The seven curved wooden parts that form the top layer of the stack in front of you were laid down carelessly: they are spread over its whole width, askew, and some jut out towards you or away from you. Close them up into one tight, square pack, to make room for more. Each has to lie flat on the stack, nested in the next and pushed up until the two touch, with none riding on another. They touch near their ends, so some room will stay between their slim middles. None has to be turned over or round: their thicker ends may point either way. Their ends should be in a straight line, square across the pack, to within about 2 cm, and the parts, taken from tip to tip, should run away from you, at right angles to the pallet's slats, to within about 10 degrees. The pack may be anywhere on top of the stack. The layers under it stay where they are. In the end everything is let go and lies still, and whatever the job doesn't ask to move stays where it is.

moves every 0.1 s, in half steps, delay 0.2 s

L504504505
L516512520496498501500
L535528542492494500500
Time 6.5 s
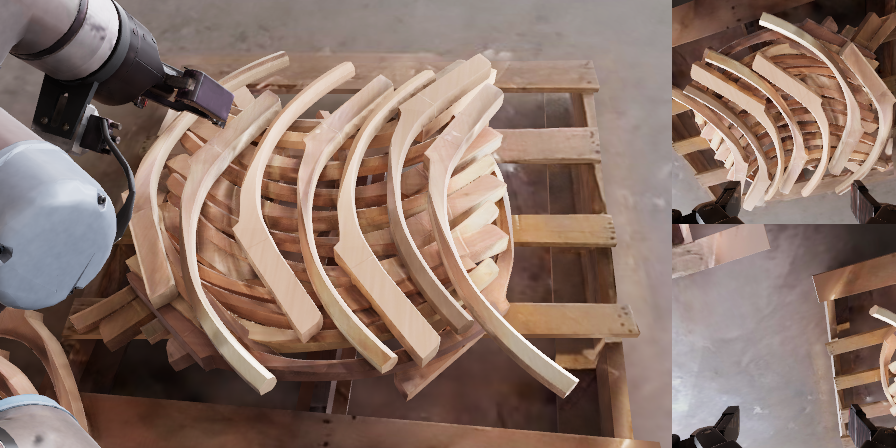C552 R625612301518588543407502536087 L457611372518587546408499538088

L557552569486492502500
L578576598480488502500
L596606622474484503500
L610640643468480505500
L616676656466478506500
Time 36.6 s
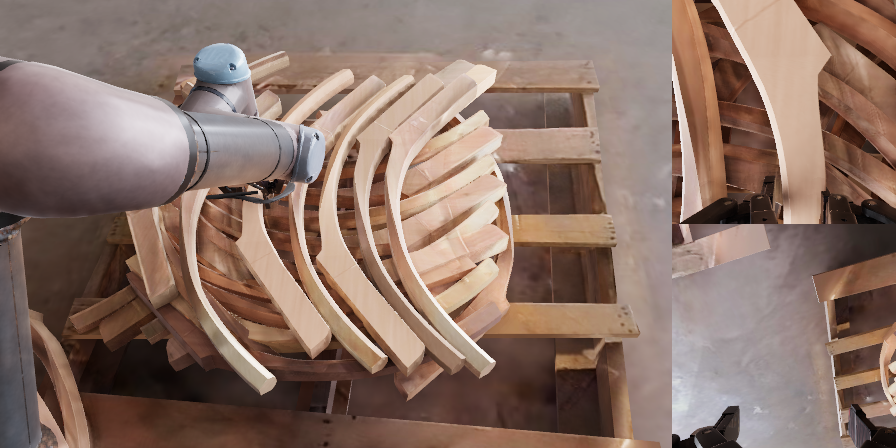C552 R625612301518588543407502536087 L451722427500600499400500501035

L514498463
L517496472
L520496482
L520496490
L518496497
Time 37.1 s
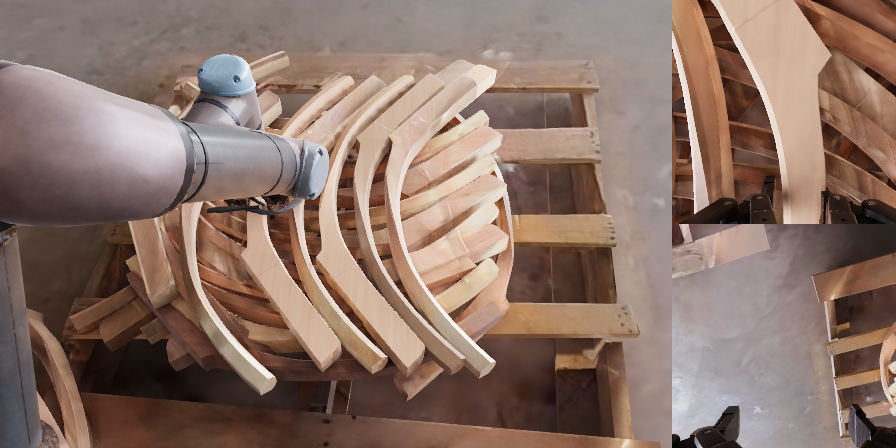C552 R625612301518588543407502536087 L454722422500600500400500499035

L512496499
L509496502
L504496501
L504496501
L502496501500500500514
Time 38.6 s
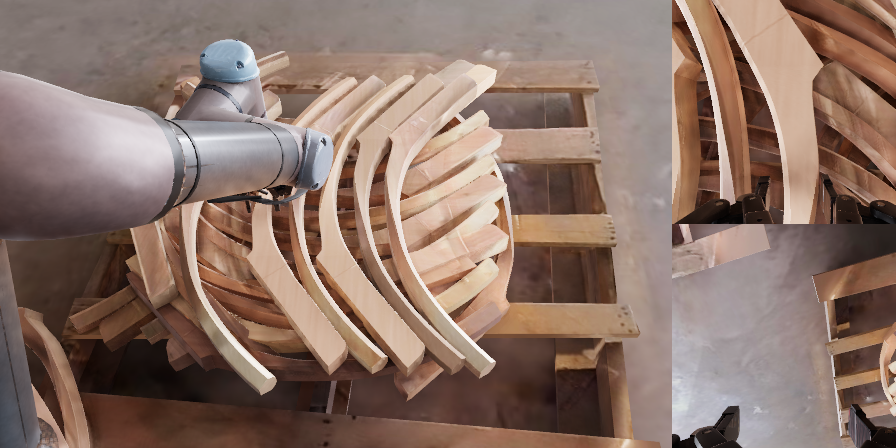C552 R625612301518588543407502536087 L455713421499600500400499499053

L501488502
L501492502
L501496502
hold
hold
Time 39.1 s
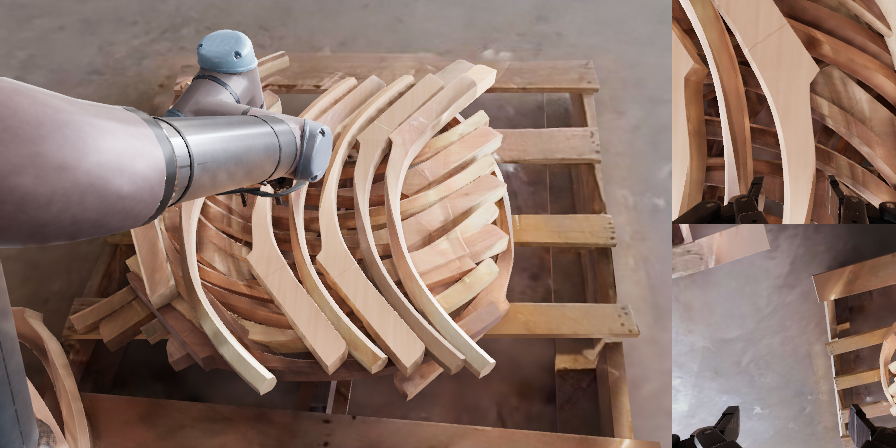C552 R625612301518588543407502536087 L455711421500600500400500499053

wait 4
L457498508
L363498523
L269498529500502500500
L288500523
L292504514
L356504506
L407504502
L448504498
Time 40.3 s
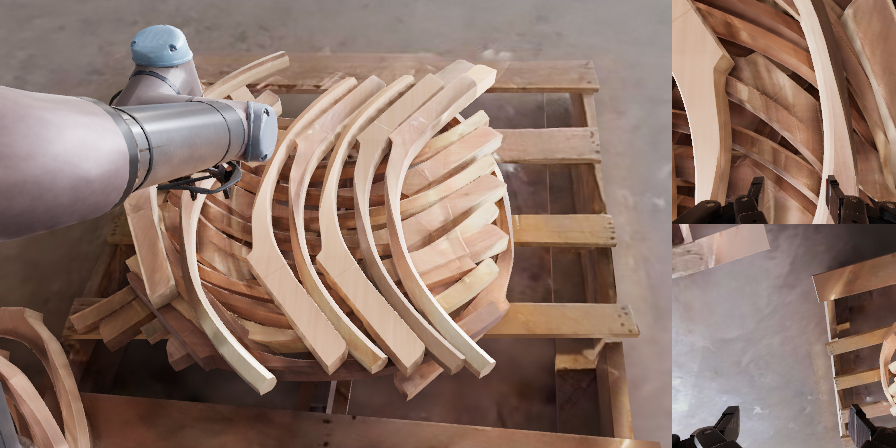C552 R625612301518588543407502536087 L428710425500600500400500500053

L473504500
L487506498
L493506498
L496506499
L498504499
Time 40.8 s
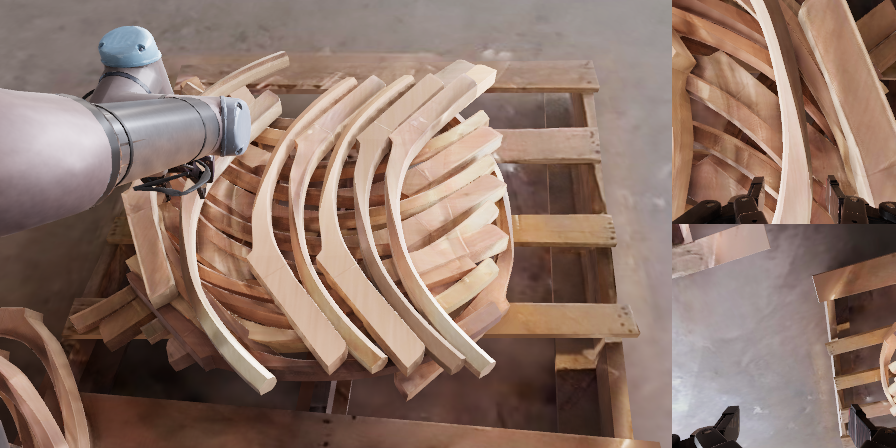C552 R625612301518588543407502536087 L421710425500600500400500500053

L498504499
L498504499
L498504499
L498504499
L498504499
L498504499
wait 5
L502512501
L502524501
L502534501
L502538499
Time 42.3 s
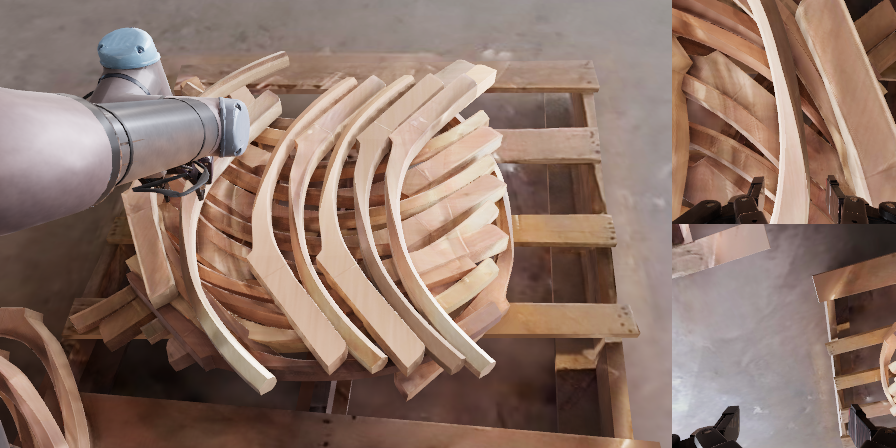C552 R625612301518588543407502536087 L421711425500600500400500500053

L502542499
L502546499
L502548499
L502548499
L502540499
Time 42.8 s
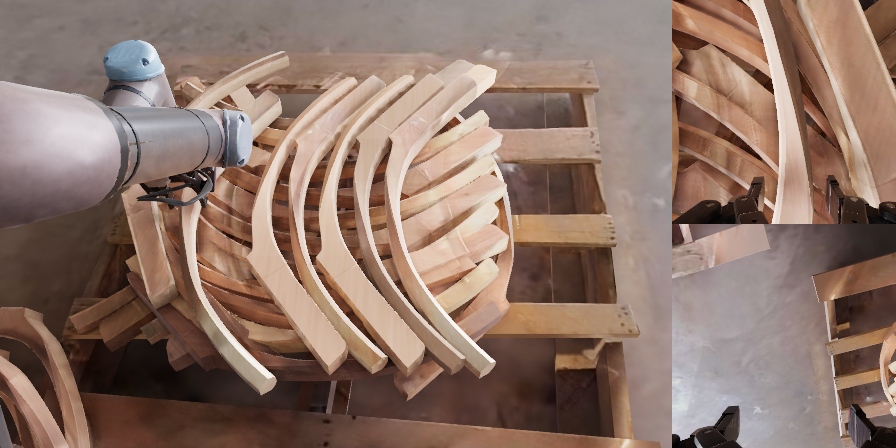C552 R625612301518588543407502536087 L421718425500600500400500500053

L502530499
L502520499500502500460
L502510499500502500460
L502504499500502500460
hold
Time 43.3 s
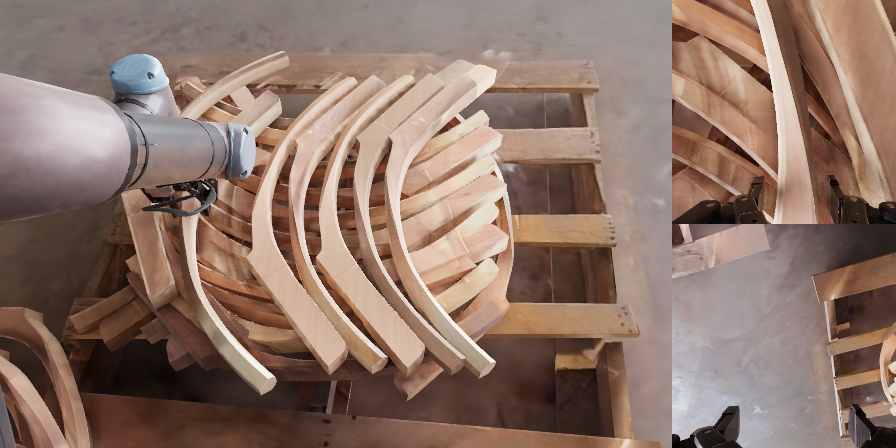C552 R625612301518588543407502536087 L421722425500600500400500500053

L500494500500500500464
L500490500500500500466
L510490505500502500466
L520490513500502500466
L531490520502504499490
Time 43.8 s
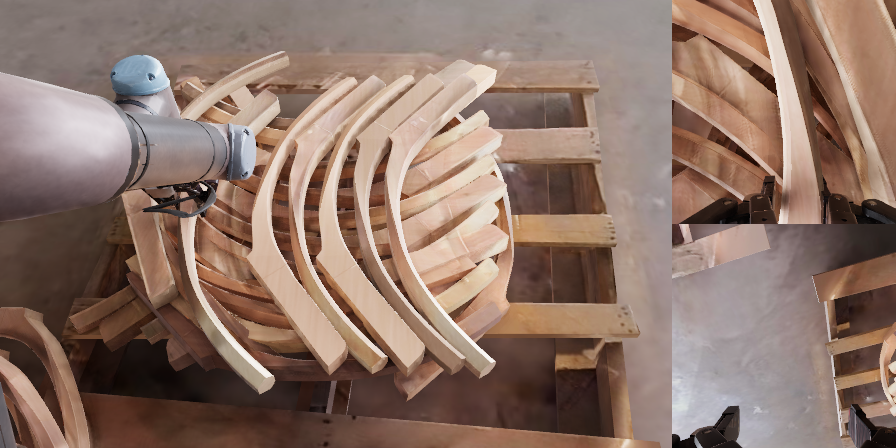C552 R625612301518588543407502536087 L421723425500600499400500500035

L539492526
L541496528500506500490
L543498527500506500490
L543498527500506500490
L544498529500506500490
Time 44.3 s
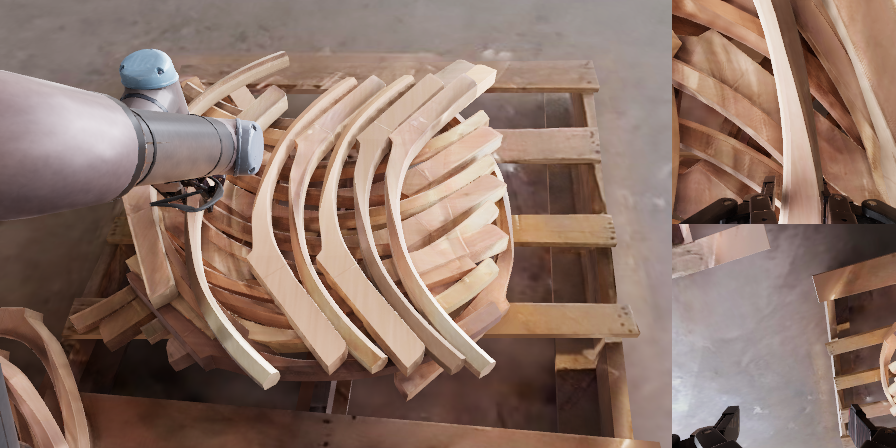C552 R625612301518588543407502536087 L425722428500600500400500502035

L543498527500506500490
L544498529500506500490
L544500529500506500490
L544500529500506500490
L544500529500506500490
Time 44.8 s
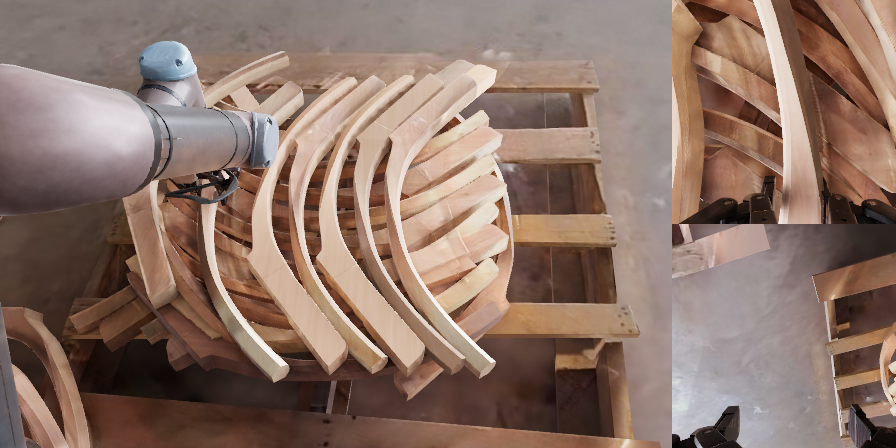C552 R625612301518588543407502536087 L432722432500600500400500506035

L546500528500506500490
L543500527500506500490
L541500519
L537498514
L529498508
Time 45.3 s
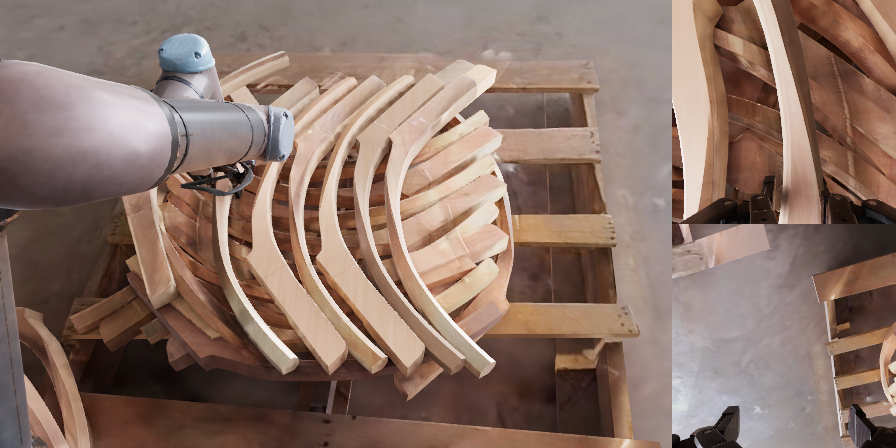C552 R625612301518588543407502536087 L438722436499600500400499509035

L524498504
L518498503
L511498501
L507498502
L507498502
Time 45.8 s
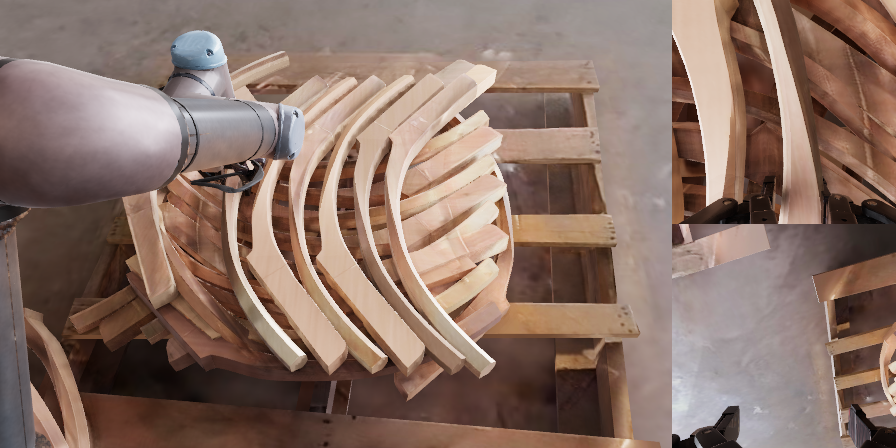C552 R625612301518588543407502536087 L441722437499600500400499509035

L502498501501500498514
L501498502501500498509
L501492502501500498509
L501488502500500500509
L500462500
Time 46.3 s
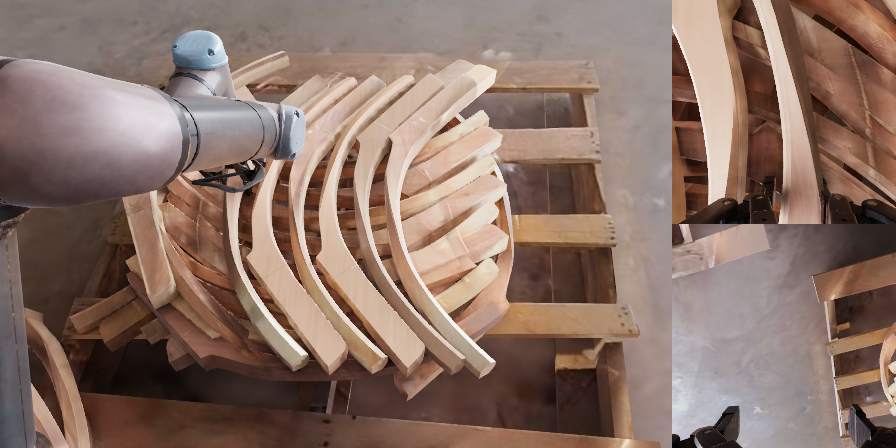C552 R625612301518588543407502536087 L441722437500600500400500509040

L500436500
L501426502500500500509
L502428501500500500509
L502446501502500499509
L502462501502500499509
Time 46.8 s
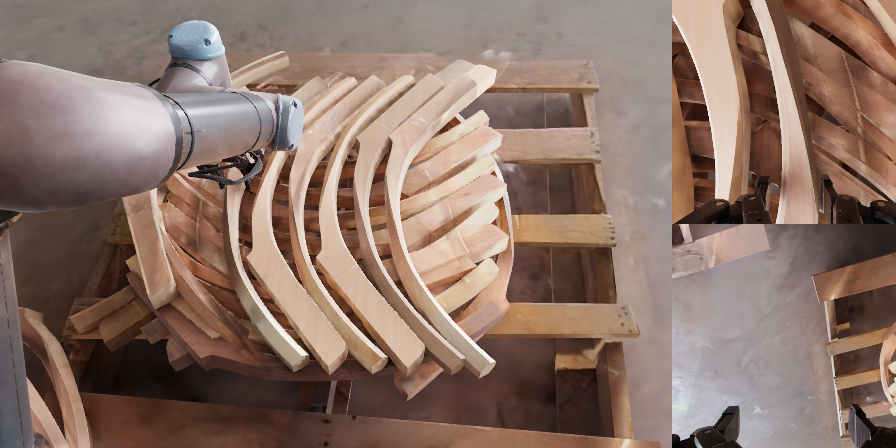C552 R625612301518588543407502536087 L441716437500600499400500509044

L502478501
L502486501
L502490501
L502494501
L502494501
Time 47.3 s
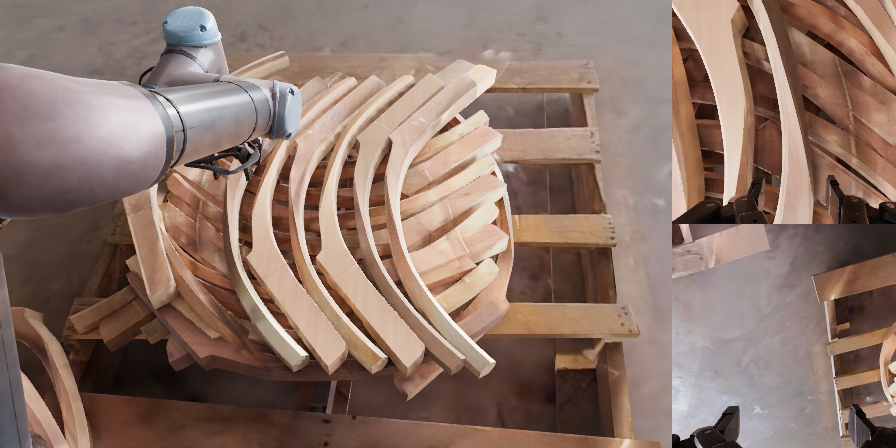C552 R625612301518588543407502536087 L441712437500600500400500509053

L502496501
L502496501
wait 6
L477500515500502500500
L421500550500508500500
L342500589500514500500
L267504615498520501500
L295504597498516501500
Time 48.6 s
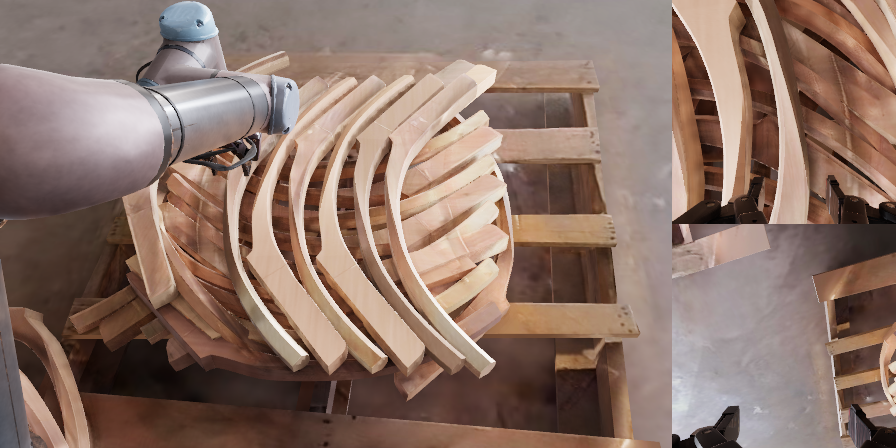C552 R625612301518588543407502536087 L437710440500600501401500511053

L276506589498518501500
L309508565498514501500
L359508545498510501500
L406508527500506500500
L448506513
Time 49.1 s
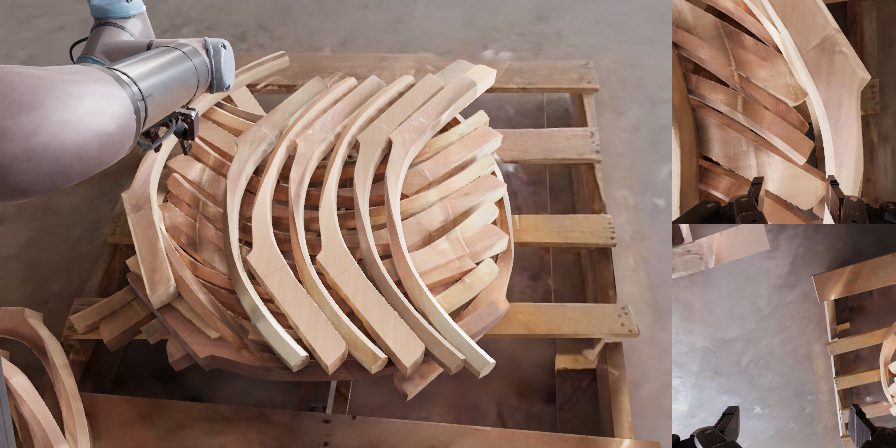C552 R625612301518588543407502536087 L406710455500600500402500520053

L472506504
L485506500
L491506498
L494506500
L496506499
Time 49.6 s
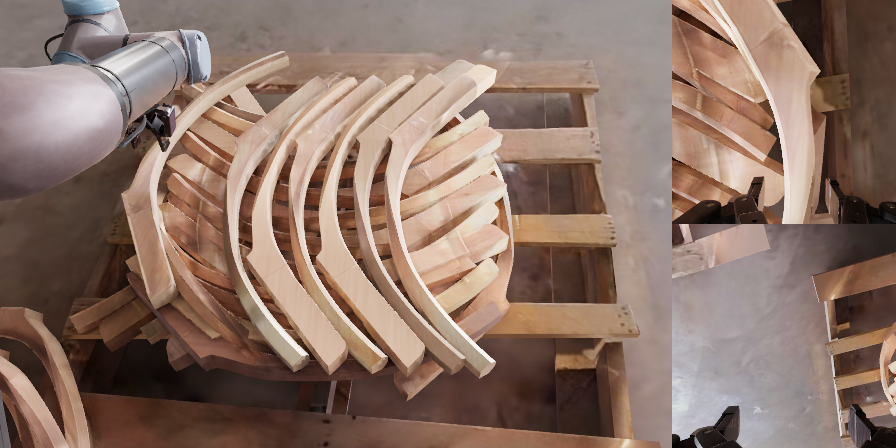C552 R625612301518588543407502536087 L400710456500600500402500521053

L498506499
L498504501
L498504501
L498504501
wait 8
L502512499
L502524499
L502536499
L501540498
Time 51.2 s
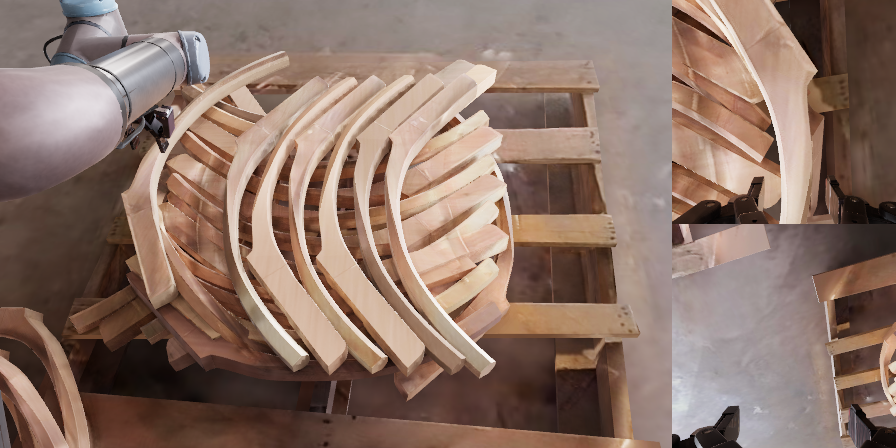C552 R625612301518588543407502536087 L399711456500600500402500521053

L499544498
L500546500
L500548500
L500548500
L500540500
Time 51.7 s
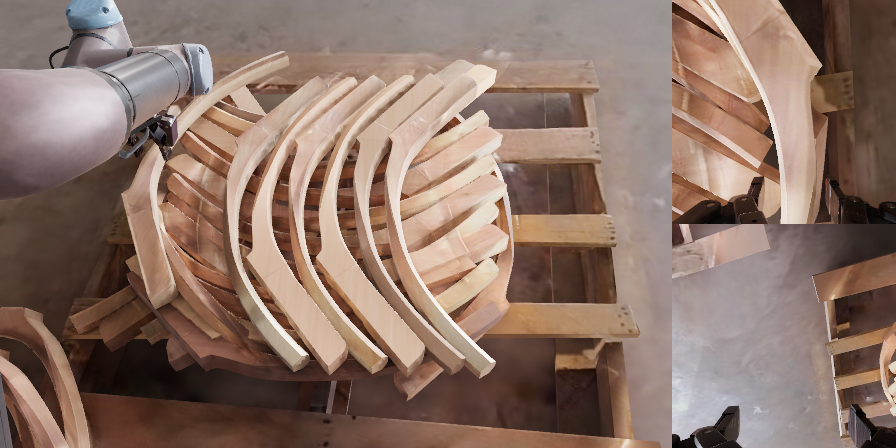C552 R625612301518588543407502536087 L399718456500600500402500521053

L502532499
L501520498500500500460
L501512498500500500460
L501506498500500500460
L500502500
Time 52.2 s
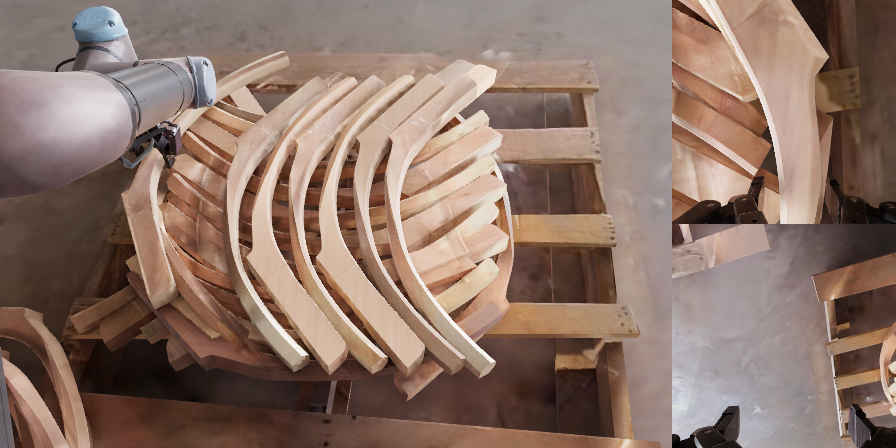C552 R625612301518588543407502536087 L399723456500600500402500521053

L500494500498500501463
L500490500498500501466
L505490490498498501466
L513490482500496500466
L518492476
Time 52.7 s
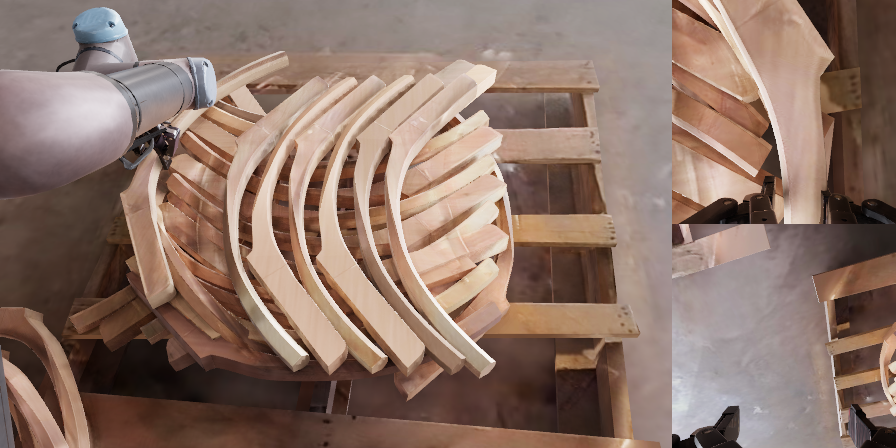C552 R625612301518588543407502536087 L399722456500600500402500521035

L523492471500494500490
L527492469502494499490
L525492472502494499490
L527492469502494499490
L528492467502494499490
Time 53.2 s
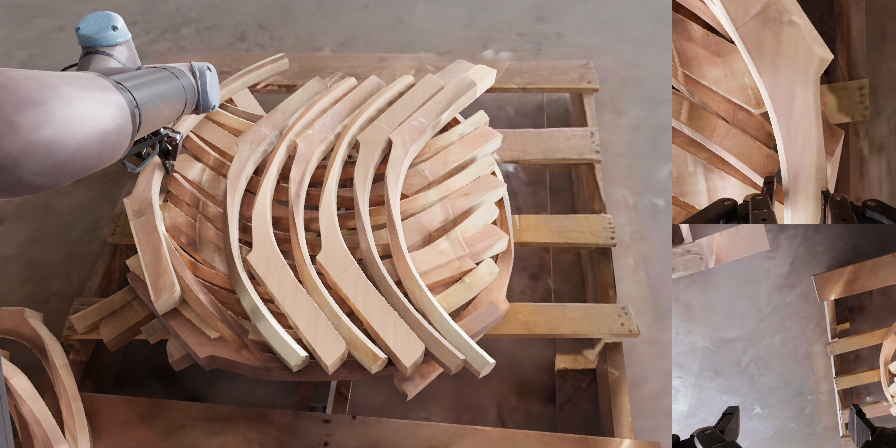C552 R625612301518588543407502536087 L402722452500600499402500518035

L527492469502494499490
L529492469500494500490
L530494466500494500490
L529494471500494500490
L529494469502494499490
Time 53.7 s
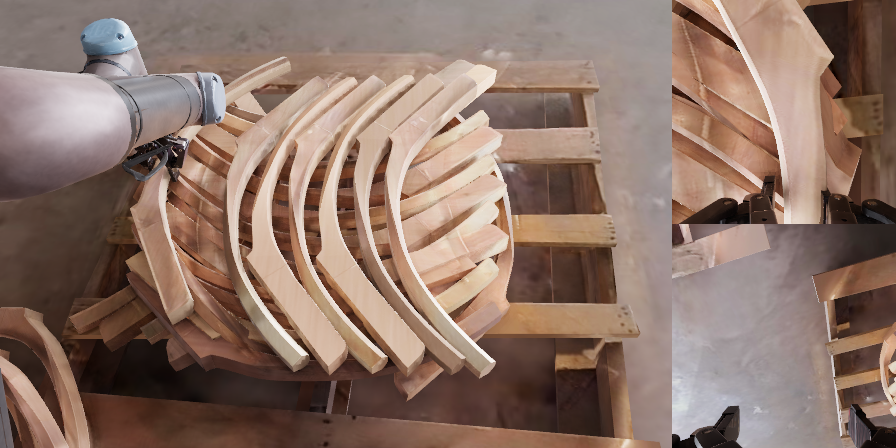C552 R625612301518588543407502536087 L406722447500600499401500515035

L528494467502492499490
L527492469502494499490
L529492469502492499490
L530492468502492499490
L527494471502494499490
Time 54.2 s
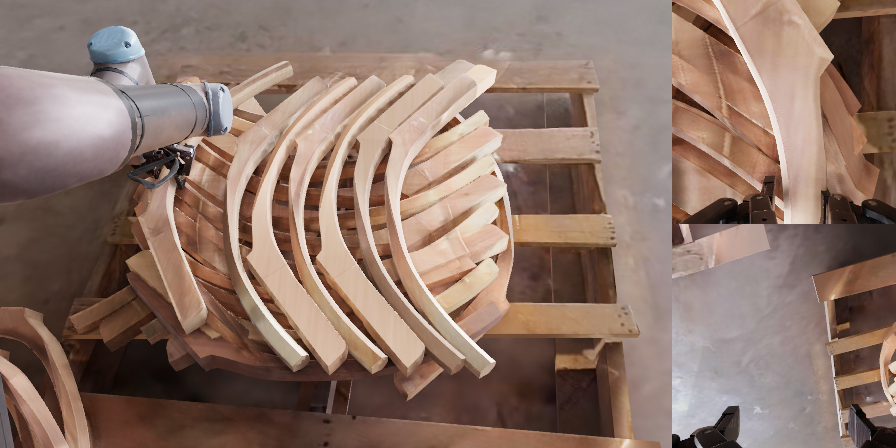C552 R625612301518588543407502536087 L409722441500600499401500512035

L529494469502494499490
L528494467500494500490
L527494469500494500490
L529494469500494500490
L530494466502492499490
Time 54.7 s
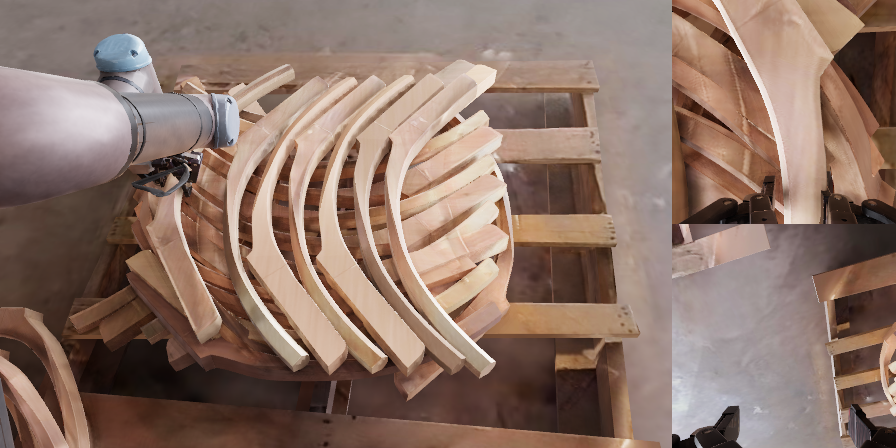C552 R625612301518588543407502536087 L413722436500600499400500508035

L527494469502494499490
L529494469502494499490
L530494466502494499490
L527494469502494499490
L529494469502494499490
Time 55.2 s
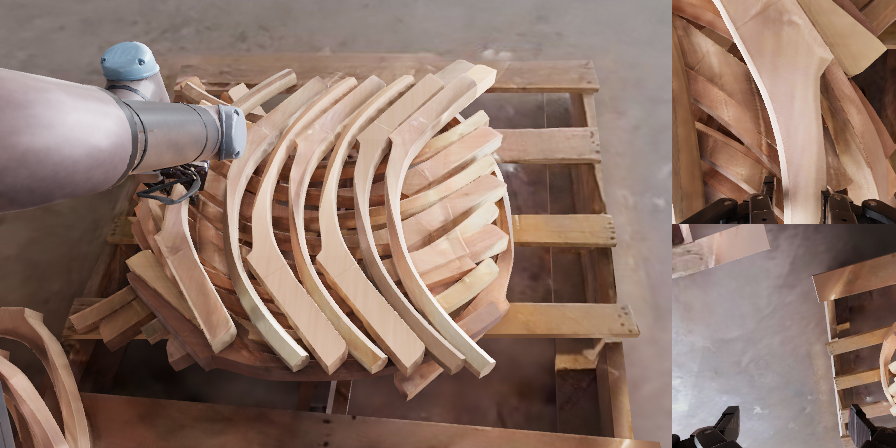C552 R625612301518588543407502536087 L417722431500600499400500505035

L530496468500492500490
L527496471500494500490
L529496469500492500490
L530496466502492499490
L527496469502494499490
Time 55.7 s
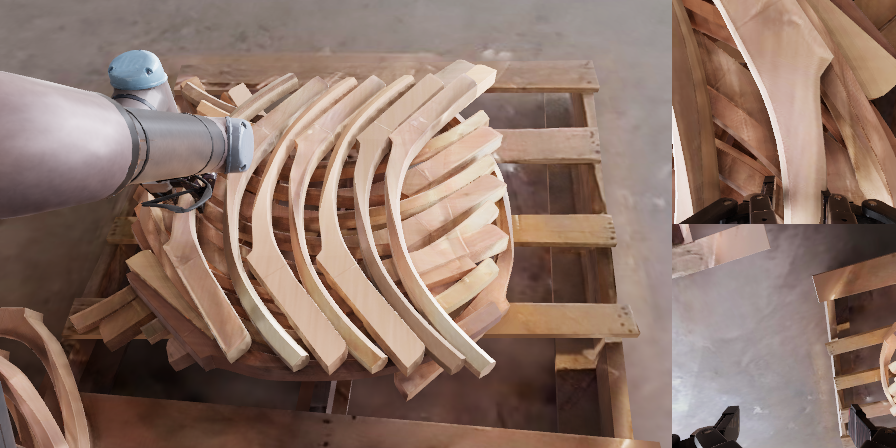C552 R625612301518588543407502536087 L421722426500600499400500502035

L527496478
L527496486
L525494493
L520494498
L516494499
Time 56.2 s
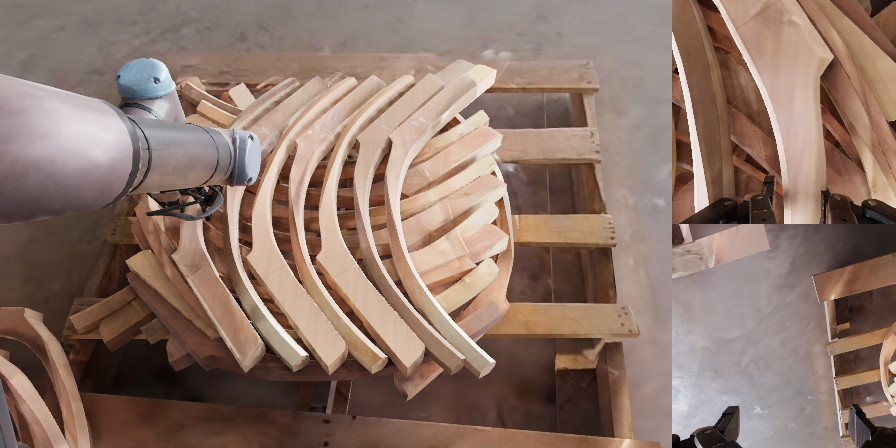C552 R625612301518588543407502536087 L424722422500600499400500499035

L511494501
L507494502
L507494502
L503494503500500500514
L501494504500500500509
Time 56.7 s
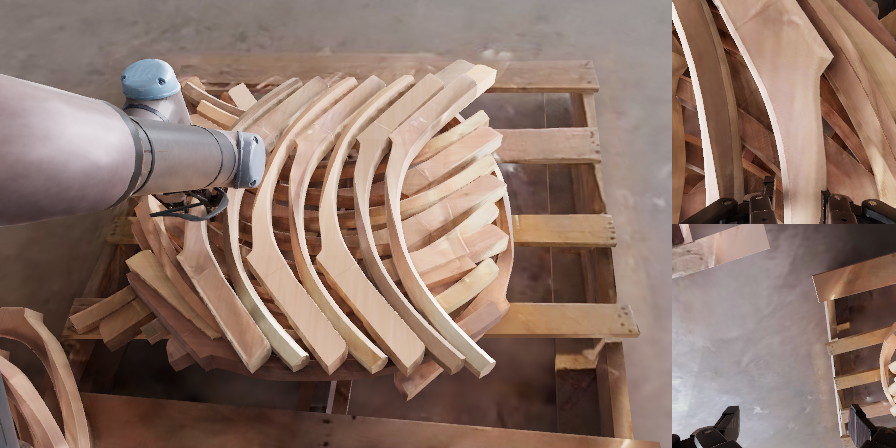C552 R625612301518588543407502536087 L426722422500600499400500499035

L501490502500500500509
L501486502502500499509
L501460502
L501434502
L501428502500500500509
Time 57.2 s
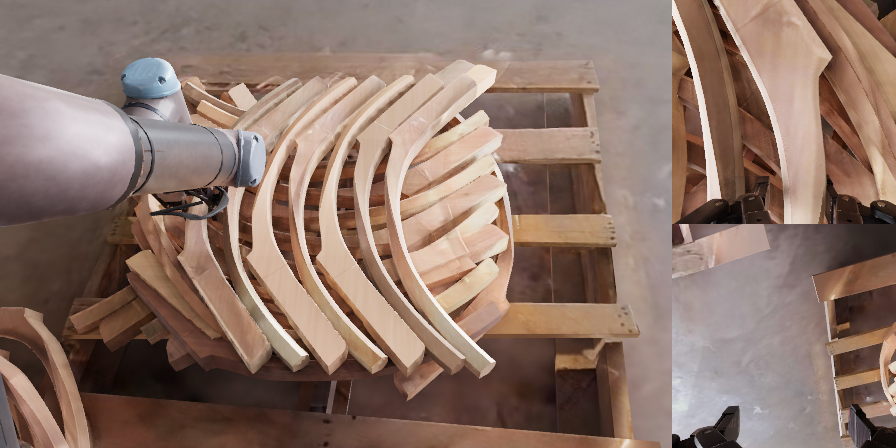C552 R625612301518588543407502536087 L426721422500600500400500499044

L501428502500500500509
L501446502500500500509
L501462502500500500509
L501478502
L501486502
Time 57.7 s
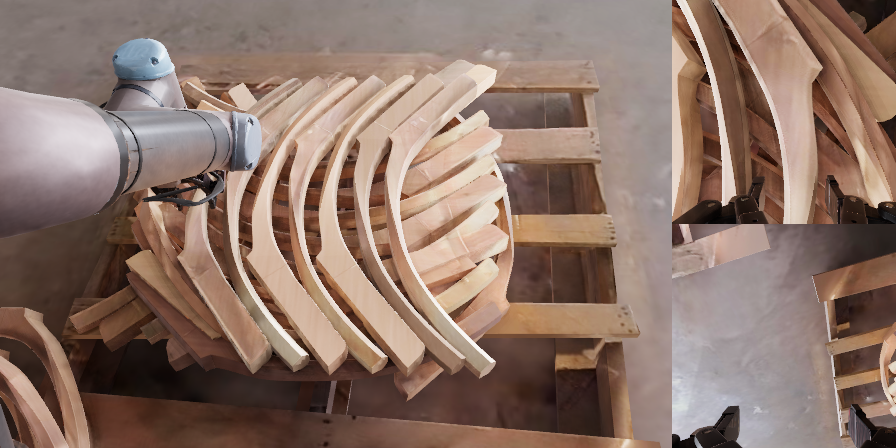C552 R625612301518588543407502536087 L426712422500600499400500499053

L501492502
L501494502
L501494502
L501494502
L501494502
L501496502
hold
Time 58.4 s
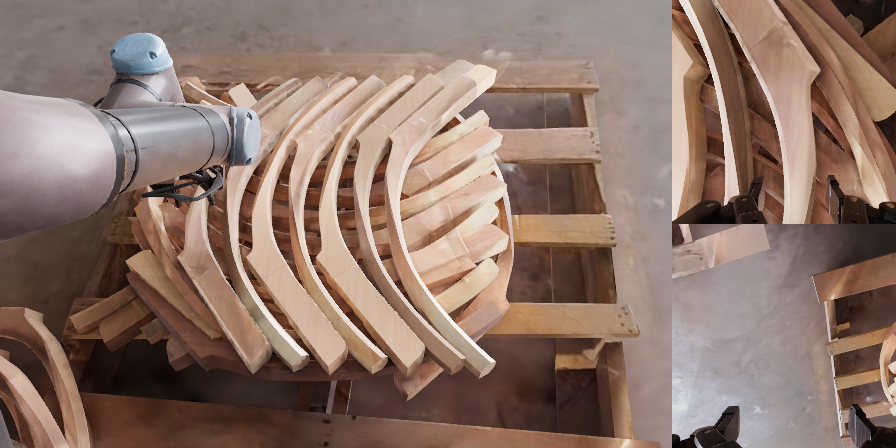C552 R625612301518588543407502536087 L426711422500600499400500499053

hold
hold
hold
L520460498500500500535
L541418499500500500535
L560380497500500500535
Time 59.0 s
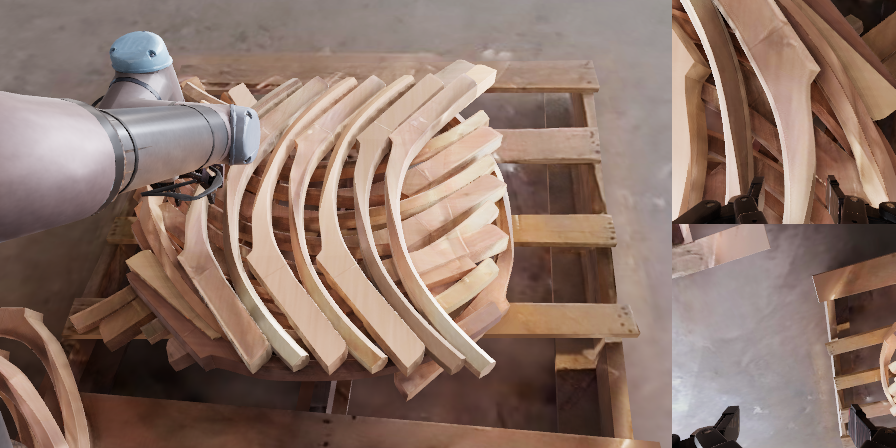C552 R625612301518588543407502536087 L426711422500600500400500499053

L574356495500500500535
L580342496500500500519
L584336495
L563374496
L565372494
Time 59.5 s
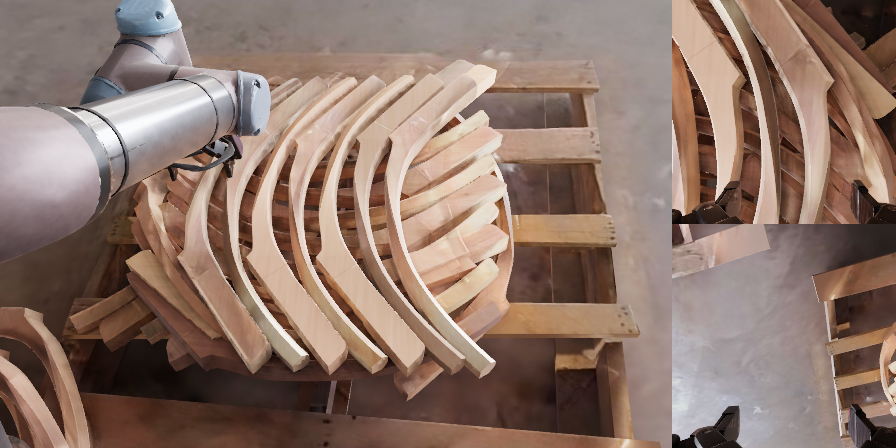C552 R625612301518588543407502536087 L436691422500600500400500499088

L565370496
L574356495
L578344496
L582336495
L563374494
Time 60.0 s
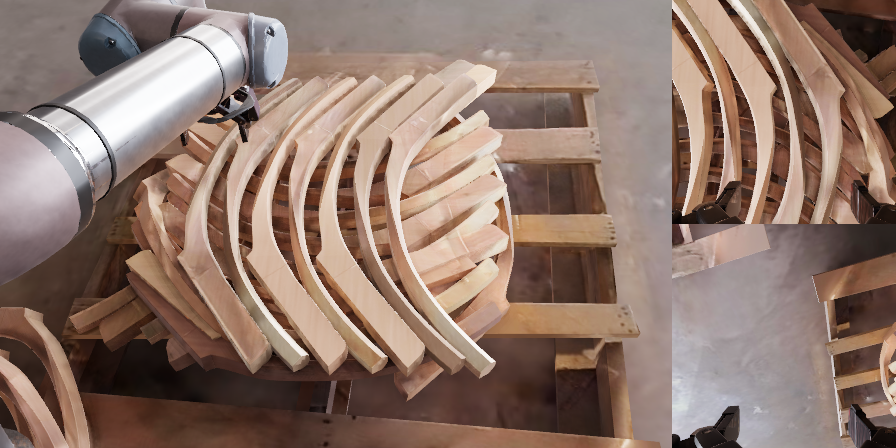C552 R625612301518588543407502536087 L446671422500600500400500499088

L565372494
L546410495
L532438497
L520464498
L510482499
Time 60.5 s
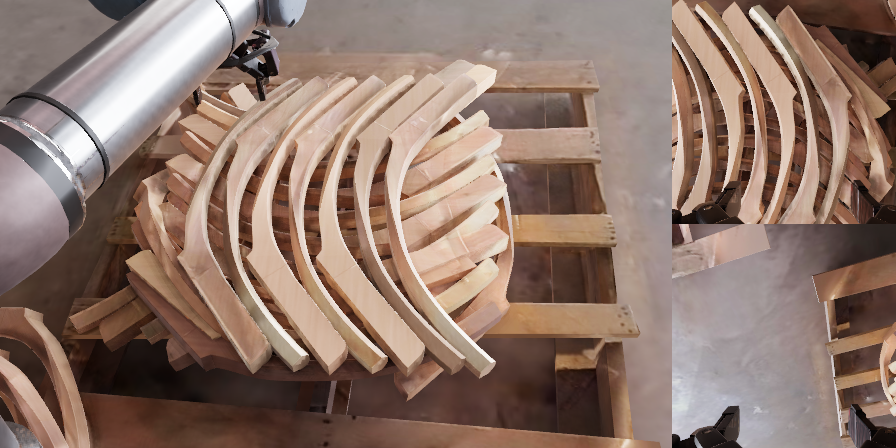C552 R625612301518588543407502536087 L455652421500600500400500499088

L506494498
hold
L498506499
L496508499
L496508501
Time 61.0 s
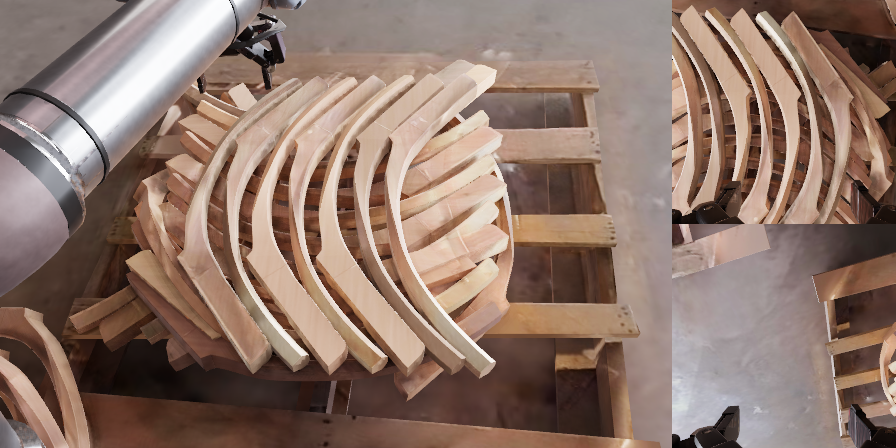C552 R625612301518588543407502536087 L457649421500600500400500499088

L496508501
L496508501
L496508501
L496506501
L496506501
L498504501
L498504501
L498504501
L498504501
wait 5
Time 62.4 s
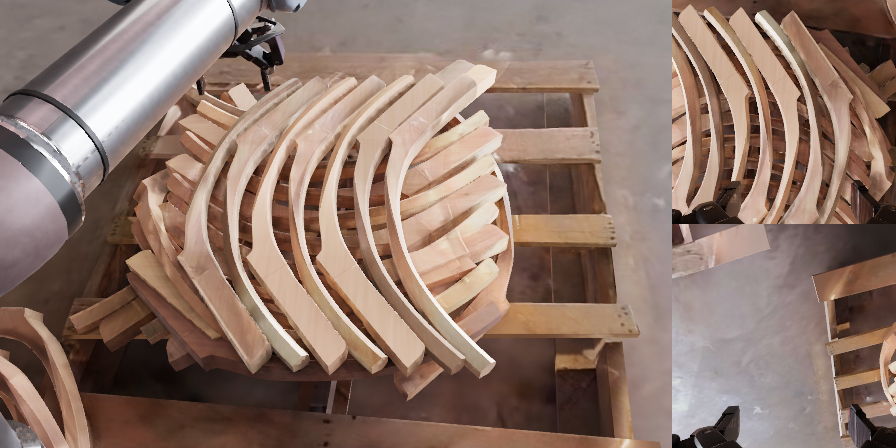C552 R625612301518588543407502536087 L456650421500600500400500499088

hold
hold
hold
hold
hold
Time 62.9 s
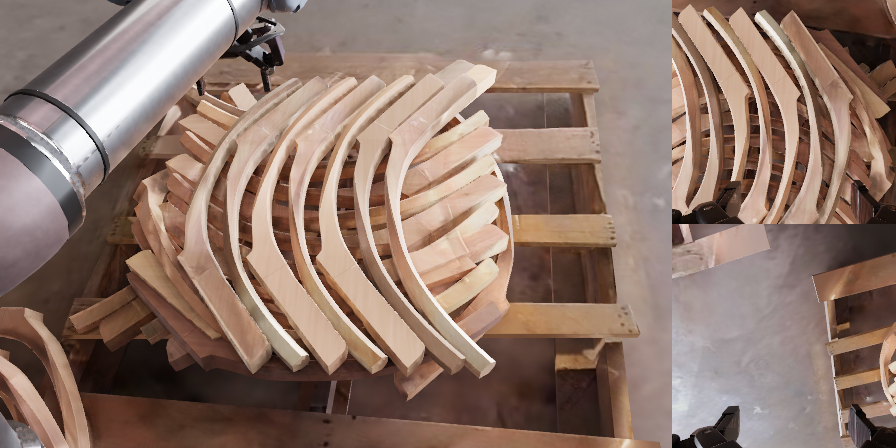C552 R625612301518588543407502536087 L456650421500600500400500499088

hold
hold
hold
hold
hold
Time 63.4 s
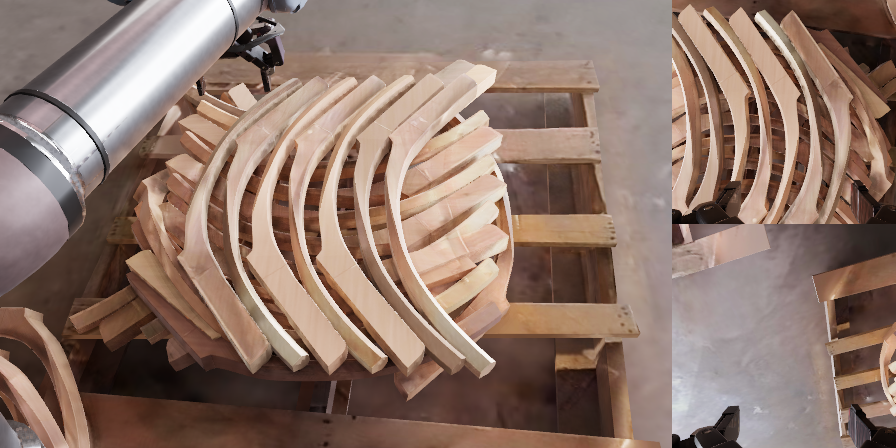C552 R625612301518588543407502536087 L456650421500600500400500499088

hold
hold
hold
hold
hold
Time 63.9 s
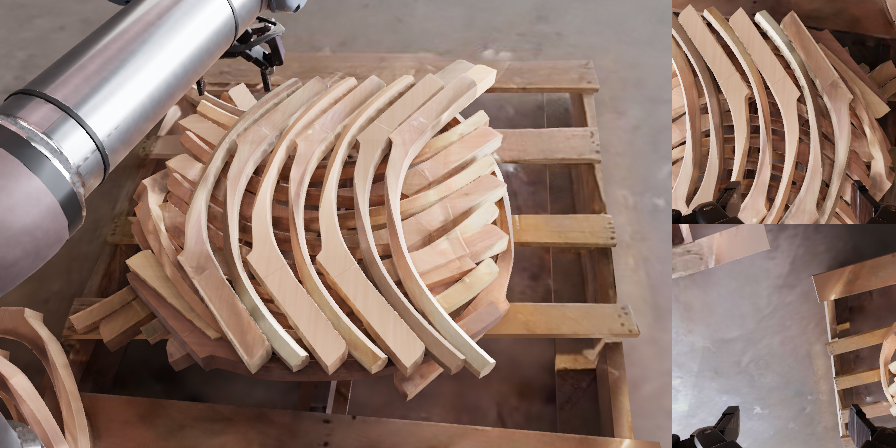C552 R625612301518588543407502536087 L456650421500600500400500499088

done
